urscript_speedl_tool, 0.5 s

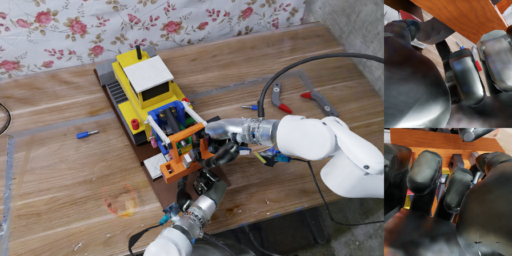R 13 661 357, -74 59 -32, 27 -18 -95, 0, tips 56 -150 234, 55 -157 234, 48 -134 149, 70 -130 139, 78 -143 115. L 2 774 388, -31 24 92, 94 -5 33, 25, tips -25 139 238, -25 172 238, -7 147 143, 14 148 139, 24 161 123. Camera 893, 0 83 56, 100 0 0

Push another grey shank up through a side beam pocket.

speedl(in_tool([0.000, 0.000, 0.000, 0.00, 0.00, 0.00]), a=5) # right
rq_move(254) # right
set_thumb([0.000, 0.000, 0.000]) # right
set_index([0.000, 0.000, 0.000]) # right
set_middle([0.000, 0.000, 0.000]) # right
set_ring([0.000, 0.000, 0.000]) # right
set_little([0.000, 0.000, 0.000]) # right
speedl(in_tool([0.001, -0.001, 0.000, 0.00, -0.01, 0.01]), a=5) # left
rq_move(170) # left
set_thumb([-0.002, -0.003, 0.002]) # left
set_index([-0.001, 0.004, 0.002]) # left
set_middle([0.000, 0.000, 0.000]) # left
set_ring([0.000, 0.000, 0.000]) # left
set_little([0.000, 0.000, 0.000]) # left
